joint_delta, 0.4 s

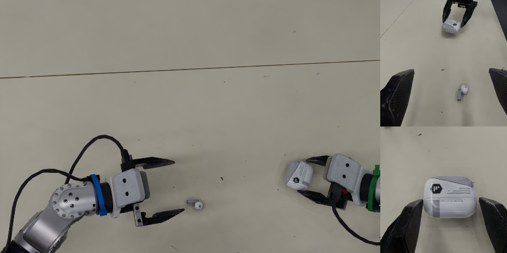R joints -36 -88 78 12 60 -31 46, 241 -206 39, 30 74 -60, 93 -37 0, 53. L joints -17 64 -28 -27 -45 9 -42, 219 41 114, 17 -92 -34, -99 -16 -6, 74. Camera 81 17 940, 28 -1 -96, -4 -100 0

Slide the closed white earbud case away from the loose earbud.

R521539505568505470517459 L500500500500500500500501
